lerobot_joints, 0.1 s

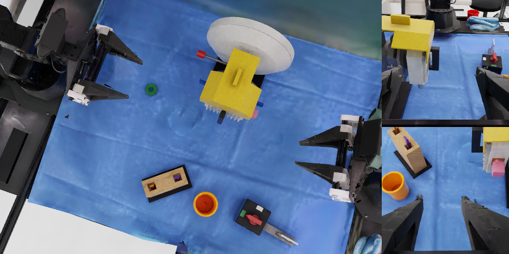R joints 6 -45 54 0 24 9, -39 -175 261, -9 85 -52, 99 4 -11, 35. L joints -1 -59 70 -1 -6 -1, -4 188 283, -1 -99 -10, -100 1 1, 69. Camera -185 8 911, 19 6 -98, 31 -95 0
{"right_j1.pos": 5.7, "right_j2.pos": -45.1, "right_j3.pos": 53.7, "right_j4.pos": -0.5, "right_j5.pos": 24.5, "right_j6.pos": 9.3, "right_grip.pos": 50, "left_j1.pos": -0.8, "left_j2.pos": -59.3, "left_j3.pos": 70.3, "left_j4.pos": -0.8, "left_j5.pos": -6.3, "left_j6.pos": -0.7, "left_grip.pos": 100}

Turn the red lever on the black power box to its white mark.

{"right_j1.pos": 13.4, "right_j2.pos": -33.7, "right_j3.pos": 47.2, "right_j4.pos": 0.3, "right_j5.pos": 35.3, "right_j6.pos": 17.4, "right_grip.pos": 48, "left_j1.pos": -0.8, "left_j2.pos": -59.3, "left_j3.pos": 70.3, "left_j4.pos": -0.8, "left_j5.pos": -6.3, "left_j6.pos": -0.7, "left_grip.pos": 100}
